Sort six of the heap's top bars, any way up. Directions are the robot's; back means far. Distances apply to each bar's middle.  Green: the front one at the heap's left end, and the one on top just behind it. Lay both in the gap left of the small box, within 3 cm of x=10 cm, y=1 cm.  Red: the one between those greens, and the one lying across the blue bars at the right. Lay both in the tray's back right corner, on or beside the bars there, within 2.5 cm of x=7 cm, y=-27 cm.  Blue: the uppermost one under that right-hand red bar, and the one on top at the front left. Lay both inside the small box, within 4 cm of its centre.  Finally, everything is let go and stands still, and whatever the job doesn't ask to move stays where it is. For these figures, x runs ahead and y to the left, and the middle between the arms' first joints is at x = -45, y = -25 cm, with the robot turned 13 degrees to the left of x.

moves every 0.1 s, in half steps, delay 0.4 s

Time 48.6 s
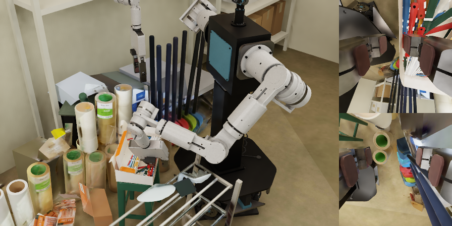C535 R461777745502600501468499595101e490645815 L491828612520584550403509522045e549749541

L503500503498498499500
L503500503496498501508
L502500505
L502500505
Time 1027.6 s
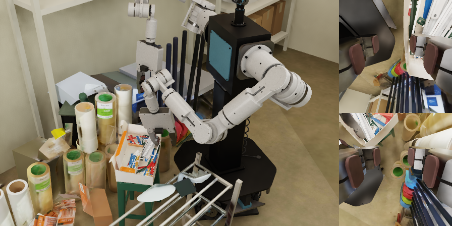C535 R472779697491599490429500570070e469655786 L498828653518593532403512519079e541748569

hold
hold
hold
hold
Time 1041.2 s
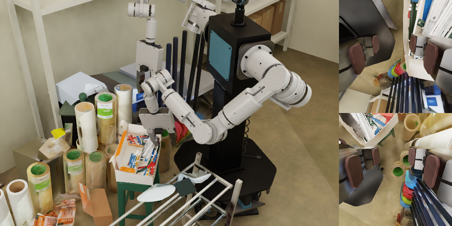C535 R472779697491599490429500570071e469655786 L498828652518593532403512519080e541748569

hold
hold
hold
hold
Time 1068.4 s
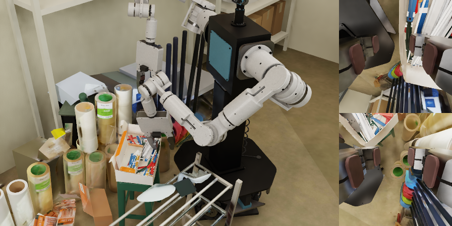C535 R472779697491599490429500570070e469655786 L496828645518593531403512520080e541748566

hold
hold
hold
hold
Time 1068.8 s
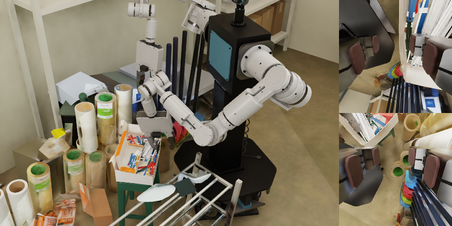C535 R472779697491599490429500570071e469655786 L496828645518593531403512520080e541748566

hold
hold
hold
hold
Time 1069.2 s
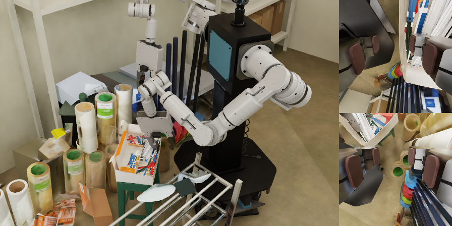C535 R472779697491599490429500570070e469655786 L496828645518593531403512520080e541748566

hold
hold
hold
hold
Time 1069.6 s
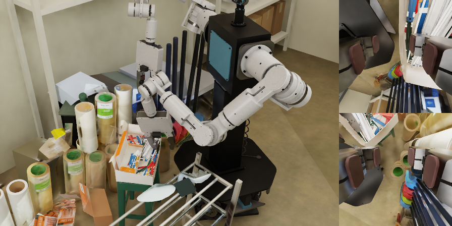C535 R472779697491599490429500570070e469655786 L496828645518593531403512520080e541748566

hold
hold
hold
hold
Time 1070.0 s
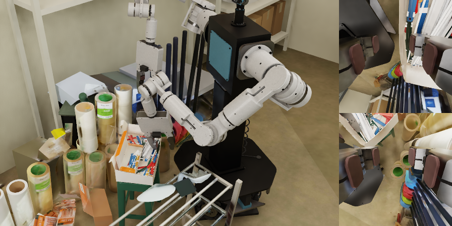C535 R472779697491599490429500570071e469655786 L496828645518593531403512520080e541748566

hold
hold
hold
hold
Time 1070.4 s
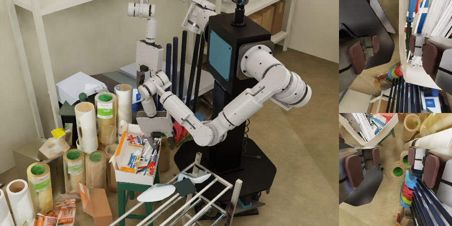C535 R472779697491599490429500570070e469655786 L496828645518593531403512520080e541748566

hold
hold
hold
hold
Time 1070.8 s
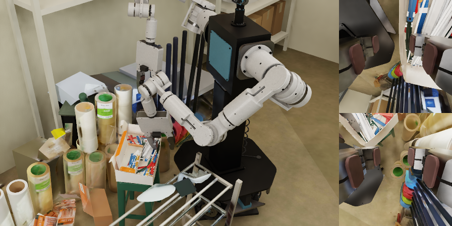C535 R472779697491599490429500570070e469655786 L496828645518593531403512520080e541748566

hold
hold
hold
hold
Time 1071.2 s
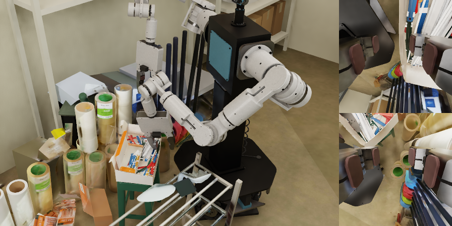C535 R472779697491599490429500570071e469655786 L496828645518593531403512520080e541748566

hold
hold
hold
hold
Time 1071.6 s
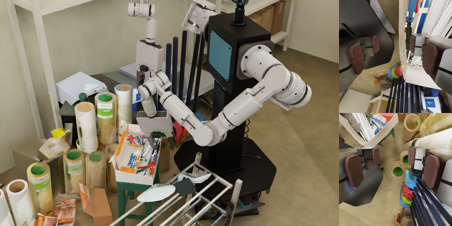C535 R472779697491599490429500570070e469655786 L496828645518593531403512520080e541748566

hold
hold
hold
hold
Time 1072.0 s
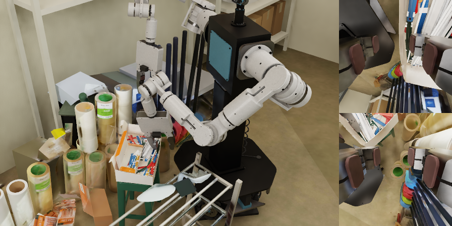C535 R472779697491599490429500570070e469655786 L496828645518593531403512520080e541748566

hold
hold
L500476500
L500450500497500501500
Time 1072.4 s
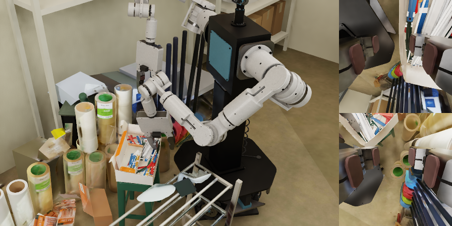C535 R472779697491599490429500570071e469655786 L496828645518593531403512520080e541748566

L497426501490500505500
L497410501486498508500
L485408488483500511500
L472412471481500510500
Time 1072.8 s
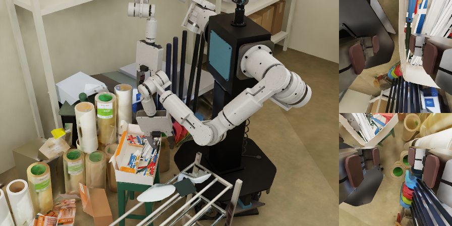C535 R472779697491599490429500570070e469655786 L496825644518593531403512519080e540747566

L459418455479500511500e463418508
L452424444479500511500e464416504
L452426440479500511500
L452428444479500511500
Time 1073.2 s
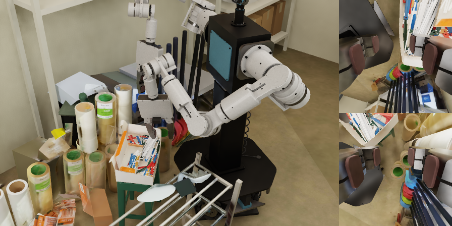C535 R472779697491599490429500570070e469655786 L494807642512597521402509517080e534737570

L458438453481500510500
L466446460485500507500
L475460470487500506500
L482472479492498505500
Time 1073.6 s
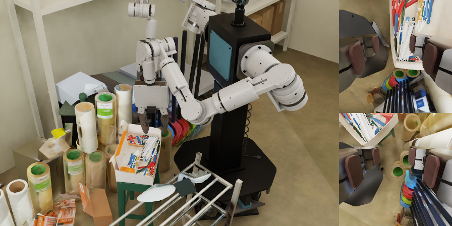C535 R472779697491599490429500570072e469655786 L486793633506600507401504516080e528723572

L491486490e500496511
L497496497e501504509
hold
hold
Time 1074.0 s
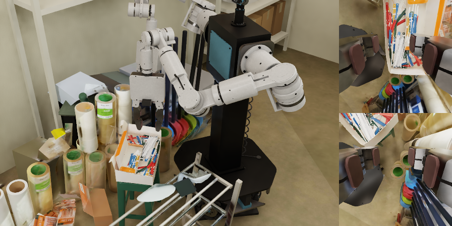C535 R472779697491599490429500570070e469655786 L479781624500600495401500516080e525711574

hold
hold
hold
hold
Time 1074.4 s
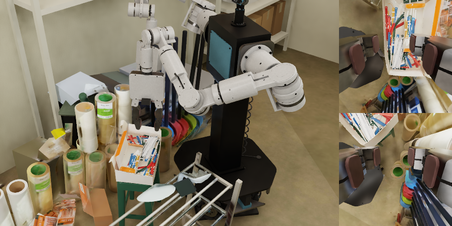C535 R472779697491599490429500570070e469655786 L478780622499600494401500515080e525711575

hold
hold
hold
hold
